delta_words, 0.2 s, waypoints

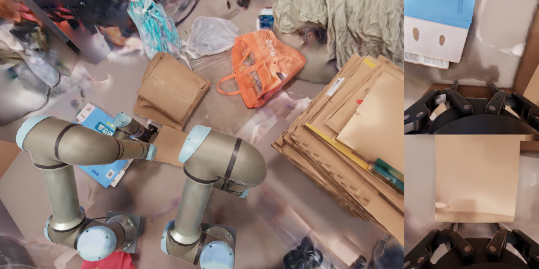R -35 1248 153, -13 99 4, 33 0 94, 87. L -358 1241 266, 25 96 -12, 43 0 90, 85. Camera 1255, -6 97 24, 100 6 0

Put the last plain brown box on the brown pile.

R left 3 away 1 tipaway 0 open 1 L right 3 near 1 open 1
